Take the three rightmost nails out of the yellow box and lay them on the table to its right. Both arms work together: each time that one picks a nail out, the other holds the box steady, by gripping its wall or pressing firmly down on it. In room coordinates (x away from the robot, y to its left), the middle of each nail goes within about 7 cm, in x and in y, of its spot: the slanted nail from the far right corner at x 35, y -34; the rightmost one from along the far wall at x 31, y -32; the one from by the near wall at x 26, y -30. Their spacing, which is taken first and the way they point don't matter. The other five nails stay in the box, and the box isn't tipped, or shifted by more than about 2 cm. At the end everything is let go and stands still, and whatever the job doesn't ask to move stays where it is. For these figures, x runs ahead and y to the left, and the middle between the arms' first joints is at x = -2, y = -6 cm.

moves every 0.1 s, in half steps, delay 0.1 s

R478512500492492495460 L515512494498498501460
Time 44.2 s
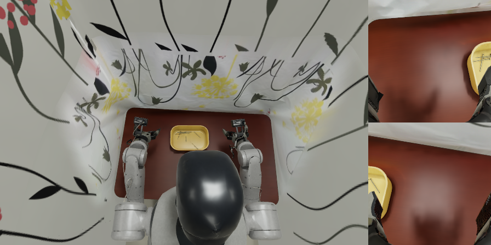C569 R569784352487555582599501515121e581781230 L447781351511558581599499487121e440777228

R457526499485484489460 L529522491496496501460
R430538501476474483460 L552536484494496500460
R415548500471468479460 L561544481493494503461
R400552502465462477460 L574554474492494501473
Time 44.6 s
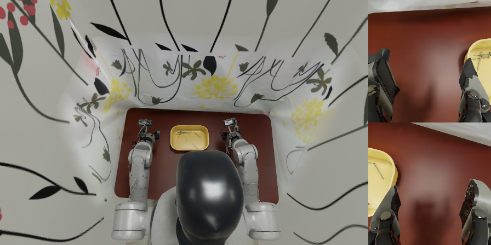C569 R557792350481570569595495531065e581781238 L454788348506561579600501492064e444777225

R394556502462460474460 L580556474492494501487
R390554503465460475462e486478610 L577558473490494502500
R388552504465460475475e562436645 L576556475490494502500
R409546503470466477488 L565546479492496501500
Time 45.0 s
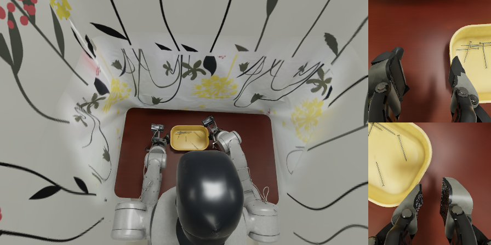C569 R532804348476588540581496558013e581776258 L468798343500565576600503497051e451777221

R455542511478470470500 L557540480494496500500
R460528509482480481500e502442585 L538528488496496501500
R471516509489486487500e493456560 L530520489
R488506509495494493500 L513508495
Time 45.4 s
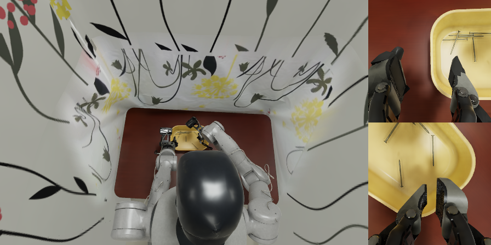C569 R524811349484596525570493571011e587766276 L477804341498567574600503500051e456776220

R495500504 L506504498
hold
hold
hold
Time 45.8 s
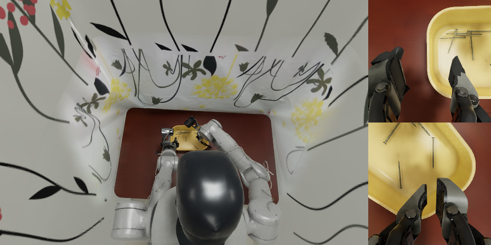C569 R524811350485596524570493571011e586764279 L477805340498567574600503499051e456776220

hold
R497516503500500494500 L500518506498500501481
R494534507501502487500 L500536511498500501481
R491550510502502482500 L499554515498498501487
R487558511500500483500e472482528 L498564518
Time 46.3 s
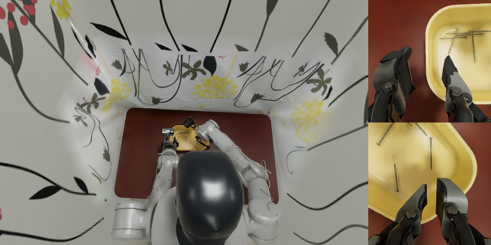C569 R523817351493597525570487570011e583763281 L477811342498568574600504500032e456777221

R492556512499500487500e480480527 L499564515
R499548515500500489500 L496560512e486504514
R500536511 L498542507e487502511
R498526507 L498528505
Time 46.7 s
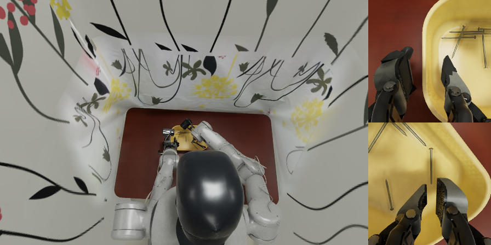C569 R522827353500597524569483570011e579761283 L477822345497568573600504500032e456777223

R500512504 L501512504500500500469
R501504502e506494504 L498504501500500500469
Re507494506 L498500501502500499482
R503500503
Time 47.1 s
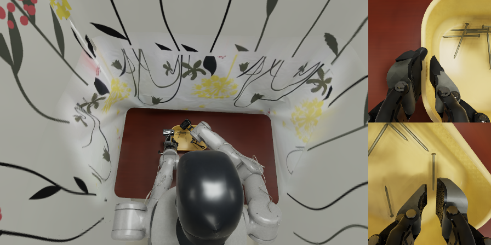C569 R521828353499597524569483570011e578761284 L478823346498568574600503500002e455777224

R503500503
L497504499
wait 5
R503506501
R505510502503502501500
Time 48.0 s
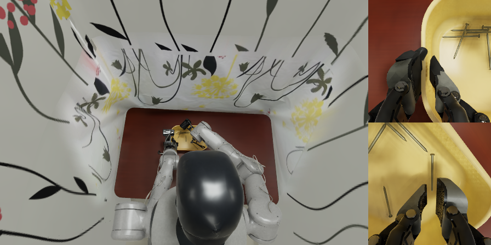C569 R522829354499597525569483570011e578760284 L477823346498567574600503500002e455777224

R504510500
R501514497
R497516499e501492508
R499512496e502488510
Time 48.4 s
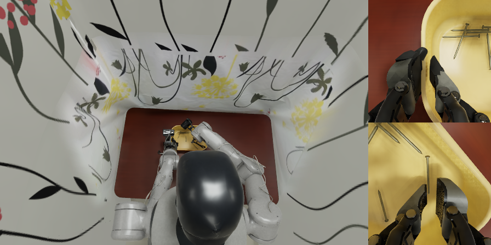C569 R522831354499597525570483569011e579760284 L477824346498567574600503500002e455777224

R503508501
R502510506
R498510501
R496506500
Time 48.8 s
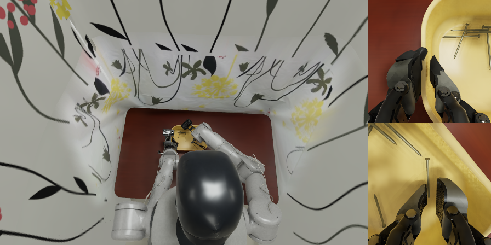C569 R523833355500597526570482569011e579759285 L477824346498568574600503500002e455777224

R494506500
R496508500e497490510
R495510498e498488511
R500512500
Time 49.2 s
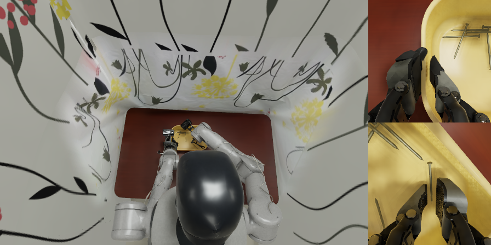C569 R522834355499597526570482569010e579758286 L477824345498568574600503500003e455777224

R500500500
R500500500500500500500
hold
hold
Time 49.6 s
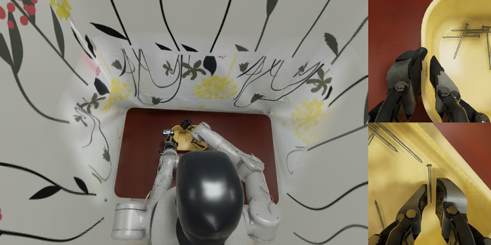C569 R522834356499596526570482569010e579758287 L477824345498568574600503500003e455777224

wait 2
R499504498
R499508498
R499508498500500500491
R500506496500500500491
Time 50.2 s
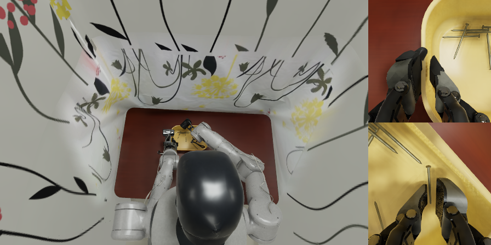C569 R522834356498596527570482569004e579758287 L477824345498568574600503500003e455777224

R500506496
R500504496
R500504496
R500504496
R501488497
R501474497
